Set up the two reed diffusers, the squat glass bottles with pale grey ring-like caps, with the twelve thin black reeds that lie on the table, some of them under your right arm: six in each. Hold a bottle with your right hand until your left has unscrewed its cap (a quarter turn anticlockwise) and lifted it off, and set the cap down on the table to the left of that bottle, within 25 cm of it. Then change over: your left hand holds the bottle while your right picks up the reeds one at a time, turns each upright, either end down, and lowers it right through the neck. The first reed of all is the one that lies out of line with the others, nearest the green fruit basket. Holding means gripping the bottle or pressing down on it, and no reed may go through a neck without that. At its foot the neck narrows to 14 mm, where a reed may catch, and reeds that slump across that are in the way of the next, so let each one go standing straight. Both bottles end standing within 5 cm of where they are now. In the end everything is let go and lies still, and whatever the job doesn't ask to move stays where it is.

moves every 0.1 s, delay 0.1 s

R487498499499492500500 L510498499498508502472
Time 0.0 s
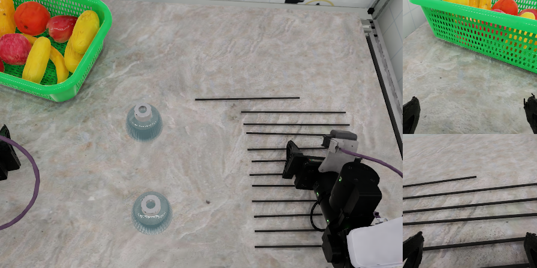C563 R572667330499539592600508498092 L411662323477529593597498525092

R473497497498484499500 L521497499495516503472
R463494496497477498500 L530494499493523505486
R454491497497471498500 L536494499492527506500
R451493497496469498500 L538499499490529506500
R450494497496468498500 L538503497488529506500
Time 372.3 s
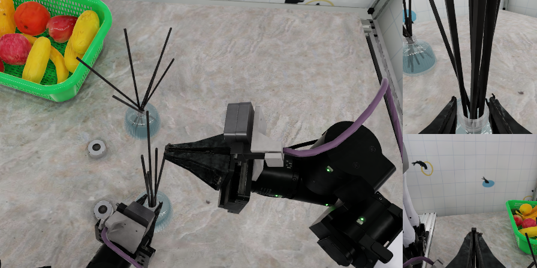C563 R497598291401498516516499599003 L492661292544518588589503455028

R495511509497500497500
R495511509497500497500
R495511509497501497500
R495511509497501498500
R497507507
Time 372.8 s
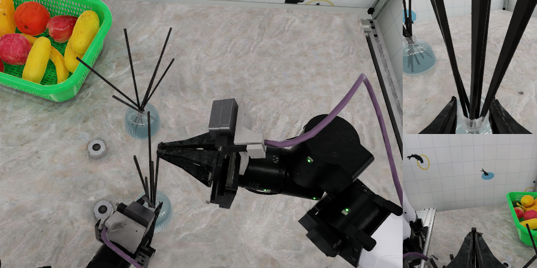C563 R494603294401502516517503599003 L492661292544518588589503455028

R497508506498500498500
R497509505498500497500
R497511506497500497500
R497513506497500496500
R497515507496500496500
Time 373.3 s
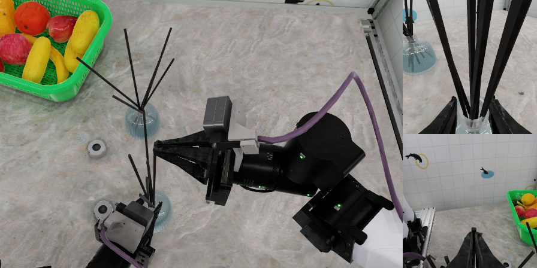C563 R494604295401502516516504599003 L492661292544518588589502455028

R496517507495501495500
R497517507495501495500
R498517507496501495500
R499516506496501494500
R501510504497501496500
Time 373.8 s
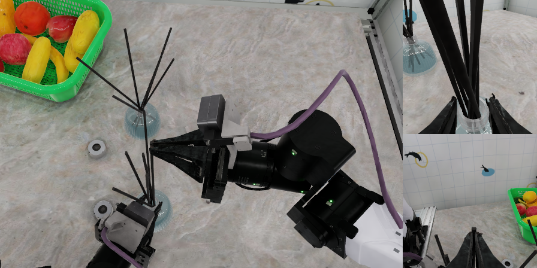C563 R492607296401504516516506599003 L492661292544518588589503455028

R501506502498501497500
R501506502498501497500
R501505502499501497500
R502506502498501497500
R502505503499501497500
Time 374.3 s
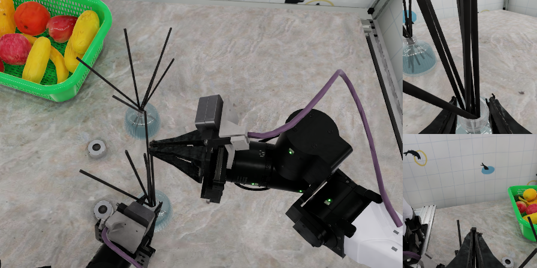C563 R492607296401504516516506599003 L492661292544518588589504455028

R501506502498501497500
R501506502498501497500
R501505502499501497500
R502505502499501497500
R502505502499501497500
R503510502499501497500
R504513502499501497500
R505516502499501497500
R504515501499501497500
R504514501
R504514501
R505515501
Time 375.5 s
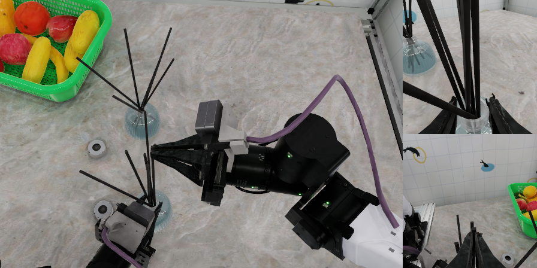C563 R493610296401505516516506598003 L492661292544518588589503455028

R505515501
R505512502
R504510502
R504508502
R504507503
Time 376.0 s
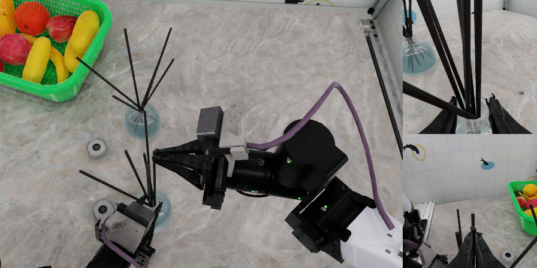C563 R493612296401505516516506598003 L492661292544518588589503455028

R503507503
R503507503
R503507502
R503507503
R503507503
R503507503
R503507502
R503507502
R503507502
R503507502499500498514
R503507502499500498510
R502506501499500499505
R501504499
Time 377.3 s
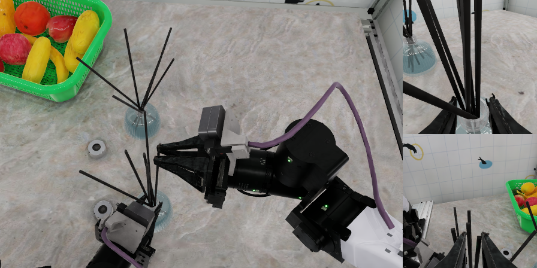C563 R494613297402506517518506598013 L492661292544518588589503455028

R500504499
hold
hold
R509488496
R517476492
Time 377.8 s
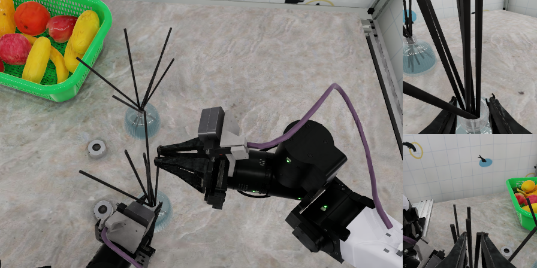C563 R494614297402507518518507598013 L492661292544518588589503455028

R522468489
R529469486501499500500 L500500500500500500531
R535478486501501500500 L500500500500500500531
R535488486 L500499500500500499519
R537496484499501498500 L495492489
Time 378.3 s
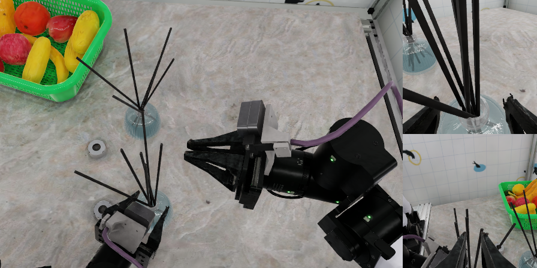C563 R505605296403505523523506597013 L492661292544519588589504455058

R538505483497501497500 L488486479
R535510483496501497500 L484481474
R530504486496503498540 L482480476500496497500
R524498490496504498540 L479486481500494500500
R515498492497502498527 L478494485498493503500
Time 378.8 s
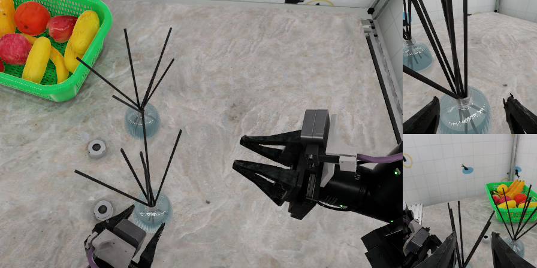C563 R521603294406504533533505594042 L490656282548518586587501451058

R506497492498499498508 L479498490497492505500
R500495491499497499500 L481500493497491505500
R499492492 L485498493497491504500
R499490493502498500500 L487495492497492503500
R499489493503498500500 L487493492497492502500
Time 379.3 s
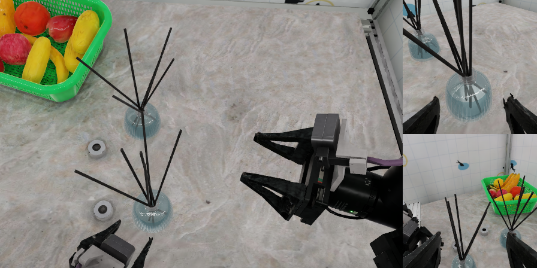C563 R524605294407507535536509593059 L485655276543526586589504454058

R499489493503498500500 L487491492498492501500
R500489493503498500500 L487491493499492501500
R500489493503498500500 L487491496499493500500
R500489493503498500500 L488490497500493500500
R499489493503498500500 L489488497500493499500
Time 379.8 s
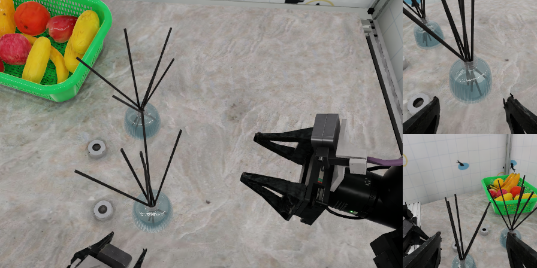C563 R524605294407507535536509593059 L483656272538533586591505458058

R499489493503498500500 L491486496500494498500
R499489493503498500500 L492487497501494498500
R500489493503498500500 L493490500503495499500
R500489493503498500500 L495490502504496499500
R500490494503498500500 L497490503504497499500
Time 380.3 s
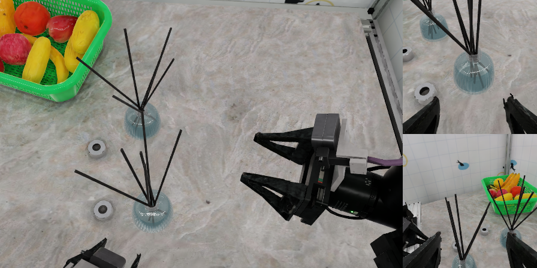C563 R524605294407507535536509593059 L481654269535537586592503461058

R499491494502498500500 L499488502505498498500
R499491495 L501488502505498497500
R499491495502498500500 L501487501504498497500
R500491495 L501487501504498497500
R500492495 L502487501505499497500
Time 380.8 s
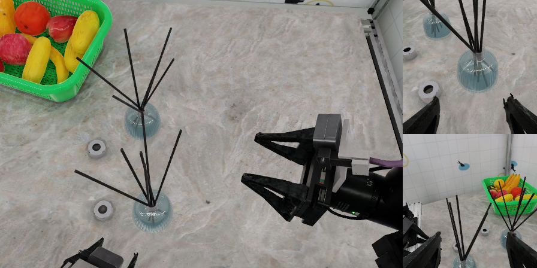C563 R524604294406507535535508593059 L480655270534537586592504462058

R499492495 L502488501505499497500
R499492496503498500500 L502488502505499497500
R499492496 L502488502505499497500
R500492496 L502488502505499498500
R500492496 L502488502505499498500
R499492496 L502488502505499498500
R500492496 L502488502505499497500
R500492496 L502488502505499497500
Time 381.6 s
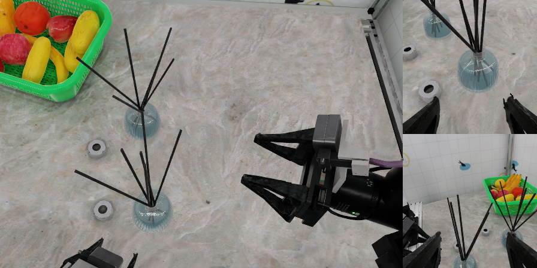C563 R524604293406507534535508593059 L480655270534537587592504462058

R500492496 L502489501504499498500
R500492496 L502490501503499498500
R500492496 L502490501503499498500
R500493497 L503490500503499497500
R500495498 L503490500503499497500
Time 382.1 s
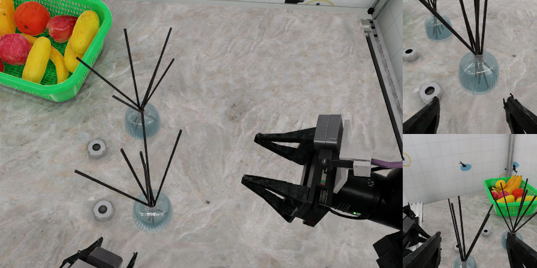C563 R524603293406506533534506594059 L480654270534536587593504462058

R500498499 L503490500503499498500
L502490501503499498500
L502491501503499498500
L501492501503499498500
L501492501503499498500
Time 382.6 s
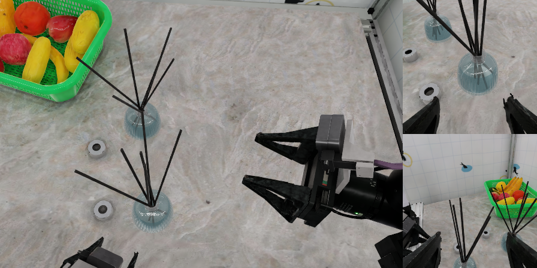C563 R524602292406506533533506594059 L480654270534536587593504462058

L501492501503499498500
L501492501503499498500
L501492501503499498500
L501493500503500498500
L501494500
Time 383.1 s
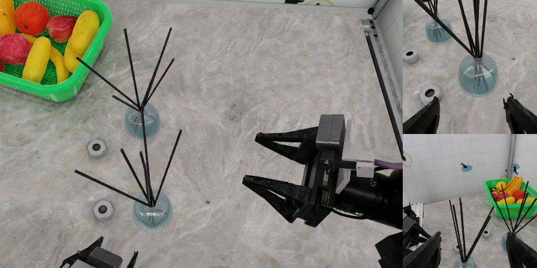C563 R524602292406506533533506594059 L480653270534534588593504463058

L501496500
L501497500
L501498500
L501498500
L501498500
L501498500
L501498500
L501498500
L501498500
L501498500
hold
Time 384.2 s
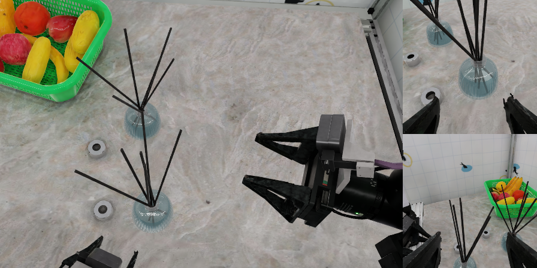C563 R524602292406506533533506594059 L480652270534533588593504463058

hold
hold
hold
hold
hold
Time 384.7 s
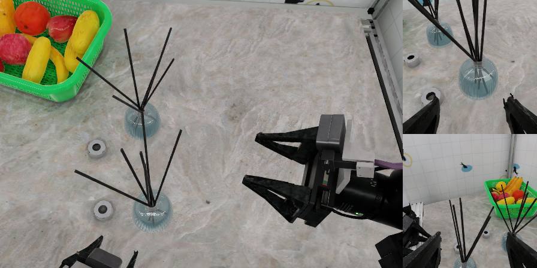C563 R524602292406506533533506594059 L480652270534533588593504463058

hold
hold
hold
hold
hold
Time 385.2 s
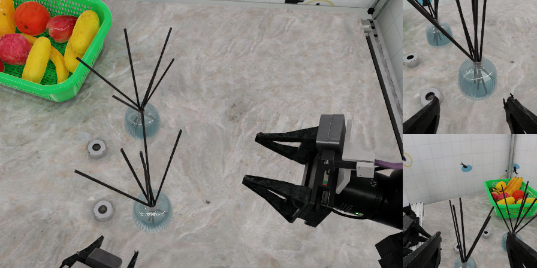C563 R524602292406506533533506594059 L481652270534533588593504463058

done
